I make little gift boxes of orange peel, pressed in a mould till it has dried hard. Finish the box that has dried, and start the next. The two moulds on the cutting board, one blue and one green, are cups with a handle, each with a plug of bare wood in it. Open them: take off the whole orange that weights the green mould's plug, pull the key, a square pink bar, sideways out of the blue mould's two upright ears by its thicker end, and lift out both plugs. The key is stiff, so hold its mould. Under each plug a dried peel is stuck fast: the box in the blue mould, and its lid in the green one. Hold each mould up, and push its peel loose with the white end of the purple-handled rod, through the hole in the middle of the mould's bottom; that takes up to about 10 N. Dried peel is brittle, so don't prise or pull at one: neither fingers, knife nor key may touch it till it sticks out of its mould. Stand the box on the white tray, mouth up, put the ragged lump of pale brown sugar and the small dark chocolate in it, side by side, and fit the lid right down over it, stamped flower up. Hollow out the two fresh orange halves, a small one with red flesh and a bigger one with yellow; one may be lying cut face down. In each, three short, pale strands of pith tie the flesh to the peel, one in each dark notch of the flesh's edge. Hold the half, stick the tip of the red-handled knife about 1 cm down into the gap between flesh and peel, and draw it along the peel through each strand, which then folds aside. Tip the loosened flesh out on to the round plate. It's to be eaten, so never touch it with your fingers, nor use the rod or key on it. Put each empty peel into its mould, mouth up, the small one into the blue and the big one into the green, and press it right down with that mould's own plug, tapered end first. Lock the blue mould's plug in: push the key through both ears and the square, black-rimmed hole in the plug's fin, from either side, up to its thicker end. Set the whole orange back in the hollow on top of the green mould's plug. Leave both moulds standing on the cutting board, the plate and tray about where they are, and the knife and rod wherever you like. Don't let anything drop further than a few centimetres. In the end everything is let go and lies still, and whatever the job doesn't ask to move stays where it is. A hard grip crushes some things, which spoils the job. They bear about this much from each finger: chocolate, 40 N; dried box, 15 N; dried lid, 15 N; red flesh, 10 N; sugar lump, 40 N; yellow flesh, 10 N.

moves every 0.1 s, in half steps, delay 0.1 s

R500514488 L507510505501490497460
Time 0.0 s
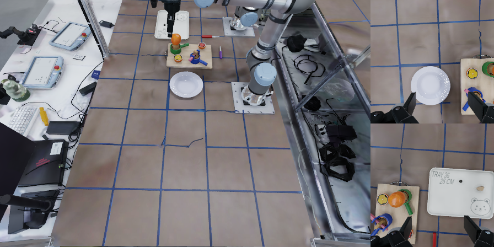C561 R489657585486599498493501600082 L489655467491600499504501600081

R503528477501502497500 L515520510500480496460
R505564449501502495500 L534544522501456490460
R507596424500504493500 L551564535501436486490
R508628398501504490500 L568586546503414482473
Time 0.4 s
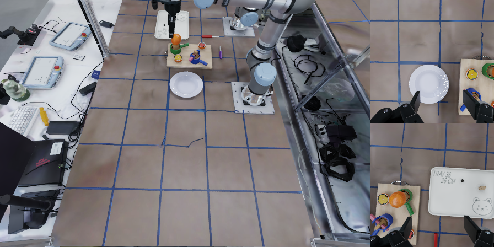C561 R490661581487599498493501600082 L492658468494600499492501600054

R511652380502506487500 L581600555507398480488
R511668368502506487500 L589610562509388479500
R514678360504506486500 L591616565513382479500
R514678360502506487500 L595618568516380479500
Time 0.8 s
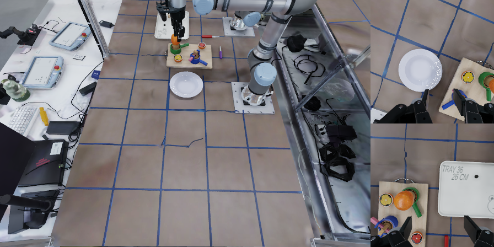C561 R491679567492600499496501600082 L501671475502600501451500587041

R515676362502506487500 L595620568517378481500
R514658376502506487500 L596620569520378483500
R512640389500506488500 L596620569521378485500
R510610413501504490500 L594620570523378489500
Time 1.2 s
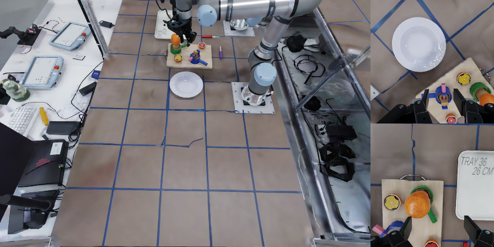C561 R492700551497600500498500600082 L512685483507599511415500552041

R507584433500504493500 L593620569525378492500
R504554456 L593620569528378496500
R501532474 L593620569527376498500
R501516486 L592620567527376503500
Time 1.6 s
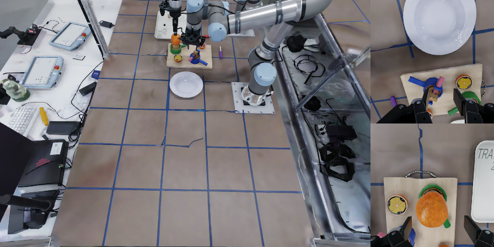C561 R493709543500600500500500600082 L523700491500597523400500503041

R500508493 L592620567528378505500
R500504496 L589618566526380508500
L588614564525384511500
L580602558521396513500
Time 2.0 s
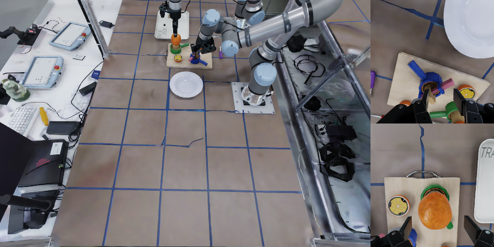C561 R493710542500600500500500600082 L534715499484594529412499453041

L573590550519406512500
L559568538513426511500
L544552528509444508500
L529532518506464506500
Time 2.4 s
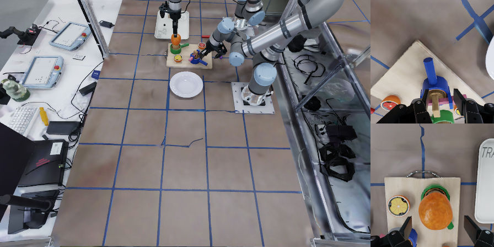C561 R493710542500600500500500600082 L542725505469591527435500424041

L518520511505478504500
L510510506504488502500
L506506503
L503502501
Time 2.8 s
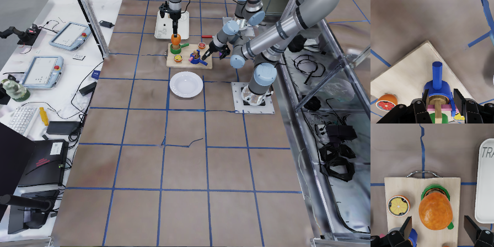C561 R493710542500600500500500600082 L544727506465590525442500419041

hold
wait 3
R500514500
R500532500
R502558499
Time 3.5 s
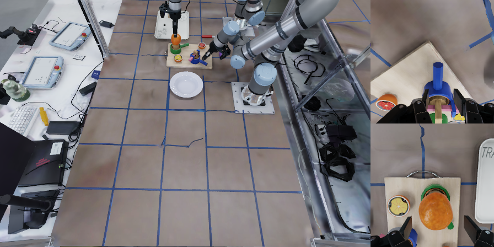C561 R493711542500600500500500600082 L544728506465590526442500418041

R502580499
R502580499
R502574499
R502552499
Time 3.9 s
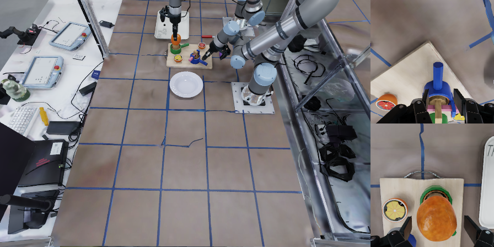C561 R493719542500600500500500600082 L544727506465590526442500418041

R502534499
R502520499500498500460
R502512499500498500460
R502506499500498500460
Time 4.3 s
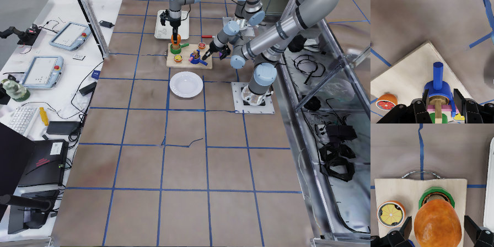C561 R493723542500600500500500600082 L544727506464590526442500418041

hold
R503502501500500500460
R503502501502500499460
R503502501502500499460
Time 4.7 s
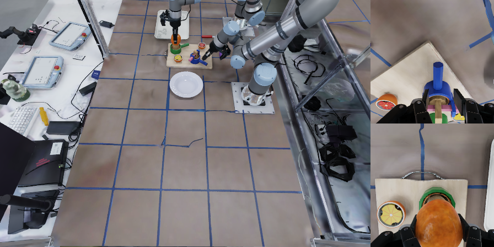C561 R493723542500600500499500600061 L544727506464590526442500418041

R503502501502500499460
hold
hold
hold
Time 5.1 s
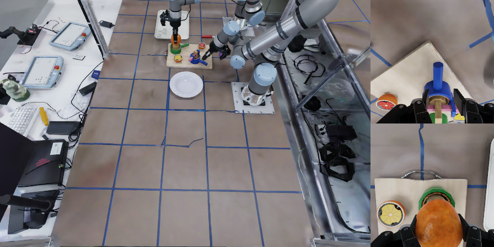C561 R493723542500600500499500600061 L544727506464590526442500418041

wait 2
R501488502
R501474502
R491464501
R481454499
R455460498
R436470500
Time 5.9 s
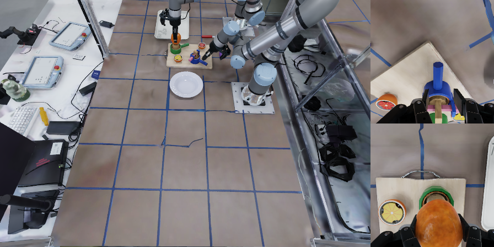C561 R492719542501600501499499600061 L544727506464590526442500418041

R405486500
R383500501
R370522499
R364540500
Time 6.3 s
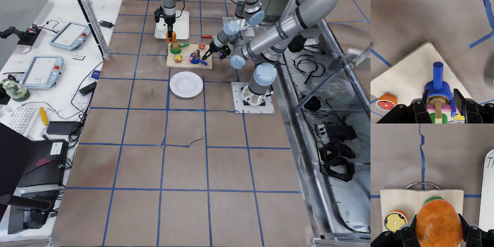C561 R481718542500600501499499600061 L544727506464590526442500418041

R366566499
R368586500
R380592500
R389594500
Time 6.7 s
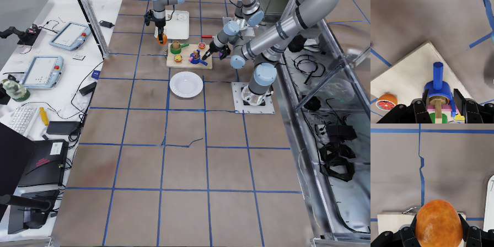C561 R465726542501600501499499600061 L544727506464590526442500418041

R412588500
R433582500
R456572500
R473562502
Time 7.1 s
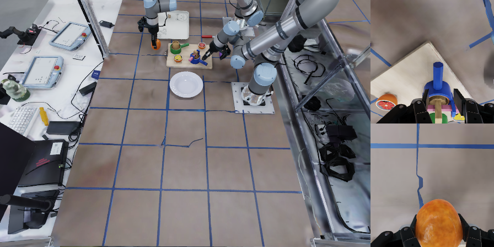C561 R455737542501600501499499600061 L544727506464590526442500418041

R485542502
R491526501
R496514500498500501514
R497506499498500501514
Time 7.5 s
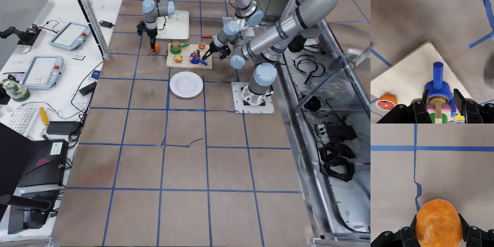C561 R453742542500600501499499600061 L544727506464590526442500418041

R498502501498500501514
R498502501500500500514
R498500501500500500511
hold
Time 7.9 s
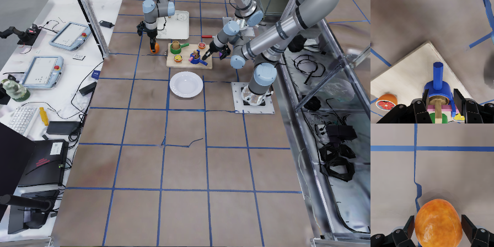C561 R453742542500600500499500600074 L544727506465590526442500418041

hold
hold
R498480501
R498460501
R503432501
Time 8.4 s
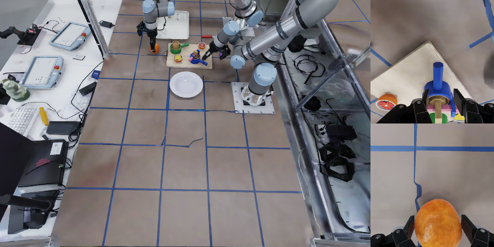C561 R453742542501600501499499600075 L544727506465590526442500418041

R503406501
R522404501
R539410500
R573426502
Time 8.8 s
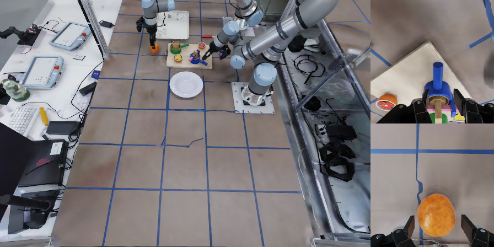C561 R454732542501600501499499600075 L544727506465590526442500418041

R602444501
R642452501
R672456502
R678460503498500501492
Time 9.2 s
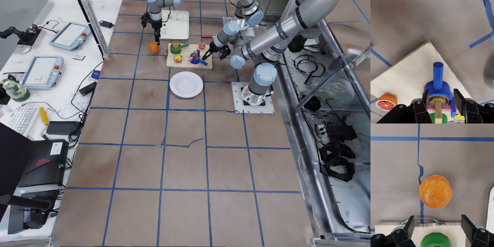C561 R468725542501600501499499600075 L544727506465590526442500418041

R673462503498500501492
R641470504498500501492
R612476502
R574484501
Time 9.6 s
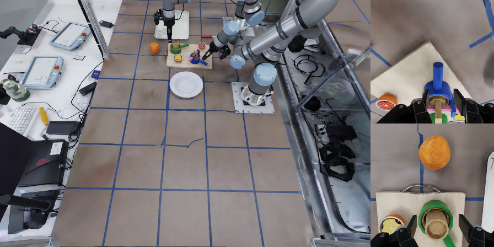C561 R487721543501600500499500600067 L544727506465590526442500418041

R544490500
R523494500
R512496500
R506496499
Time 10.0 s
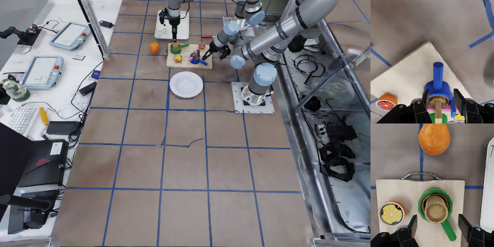C561 R492720543501600500499500600067 L544727506465590526442500418041

R503496498
R502496499
hold
hold
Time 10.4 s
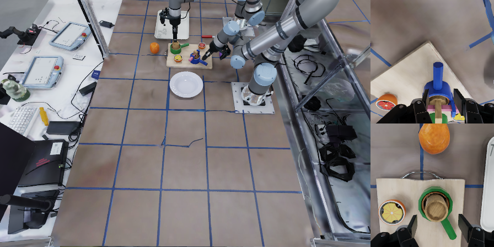C561 R493720543500600500499500600067 L544727506465590526442500418041

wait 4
R500518500
R500536500
R500562500
R502584499
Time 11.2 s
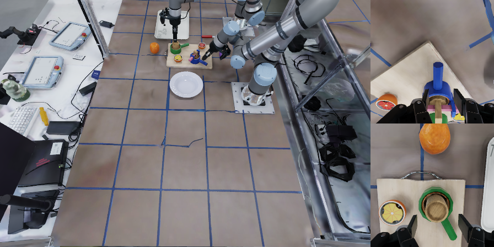C561 R492722542500600500499500600067 L544727506465590526442500418041

R502582499
R502576499
R502554499
R503536501
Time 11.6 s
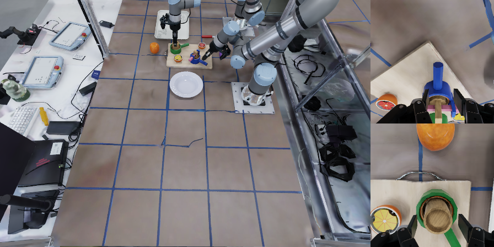C561 R492731542500600500499500600067 L544727506465590526442500418041

R503522501500500500460
R503512501500500500460
R502506499500500500460
R500504500
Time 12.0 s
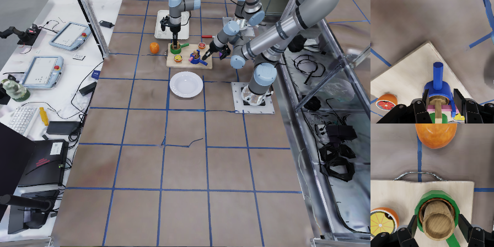C561 R492733542500600500499500600053 L544727506465590526442500418041

R500502500502500499460
R500502500502500499460
R500502500502500499460
R502502499502500499460
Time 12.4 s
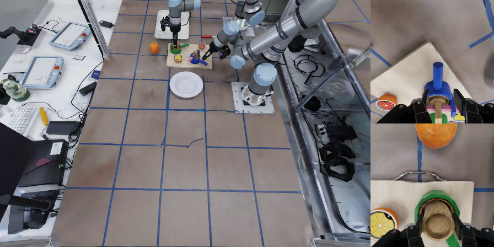C561 R492733542500600500499500600048 L544727506465590526442500418041

R502504499
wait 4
R501486502
R501470502
R498448504
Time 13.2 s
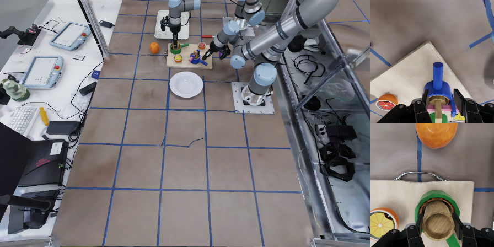C561 R493733542500600501499499600048 L544727506465590526442500418041

R491428505
R476426514
R463430524
R445440537
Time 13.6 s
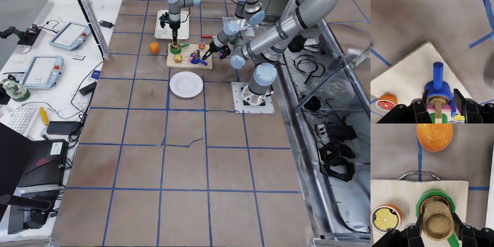C561 R491725543500600501499499600048 L544727506465590526442500418041

R430450547
R420472553
R413494557
R415528556
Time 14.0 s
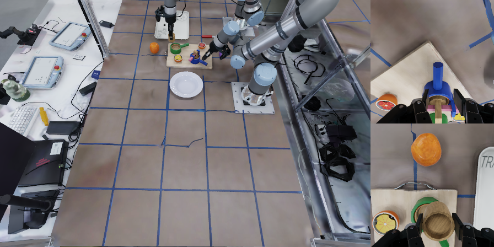C561 R483719549500600501499499600048 L544727506465590526442500418041

R417552555
R420572553
R422584552
R437586543
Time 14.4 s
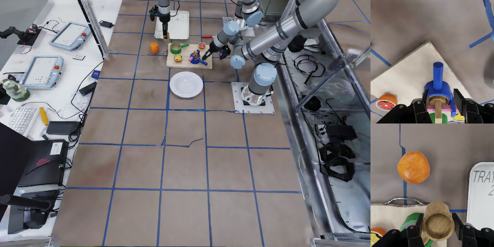C561 R473726555500600501499499600048 L544727506465590526442500418041

R450586534
R467576524
R480566514
R491546508
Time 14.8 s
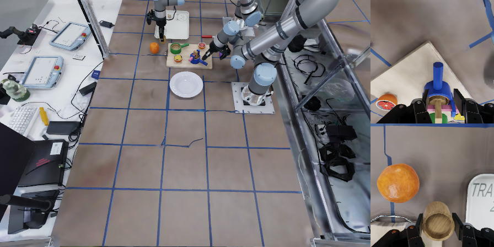C561 R467735559500600501499499600048 L544727506465590526442500418041

R496532505
R499518503500500500514
R500512500500500500514
R500506500500500500514
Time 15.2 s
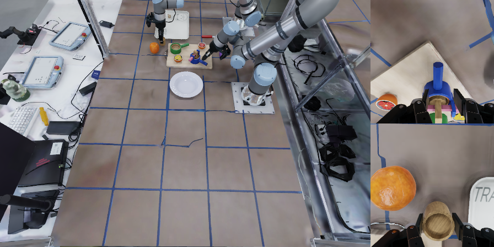C561 R466738560500600501499499600048 L544727506465590526442500418041

R500506500500500500514
R501504502500500500511
R501504502
R503504501
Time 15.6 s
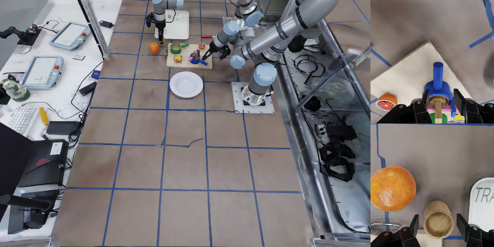C561 R466739560500600500499500600062 L544727506465590526442500418041

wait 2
R500484500
R500466500
R505444497500504500500
R507424492500508500500
R517428481500522500500
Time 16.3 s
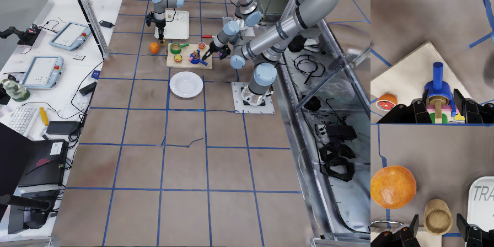C561 R467735560500600501500499600062 L544727506465590526442500418041

R528438472500532500500
R545454453500554500500
R560466440498572501500
R578474423498592501474
